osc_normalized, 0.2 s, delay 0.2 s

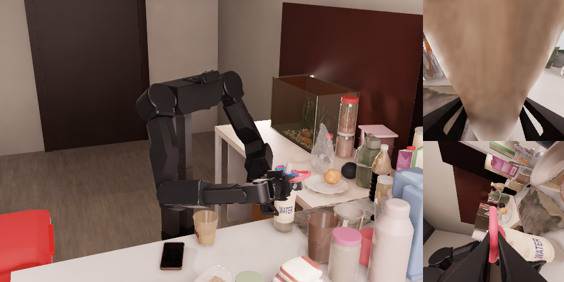R 632 -34 243, 7 100 -6, 32 -8 -95, 13. L 580 18 82, 94 -34 -1, -34 -94 0, 76. Base. Camera 1376 -1250 896, -64 69 -34, 73 68 0

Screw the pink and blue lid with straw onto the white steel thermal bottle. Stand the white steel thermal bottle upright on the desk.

[0.011, -0.012, 0.055, 0.013, -0.042, -0.009, 1.00, 0.000, 0.000, 0.000, 0.000, 0.000, 0.000, -0.45, 0.000, 0.000, 0.000]
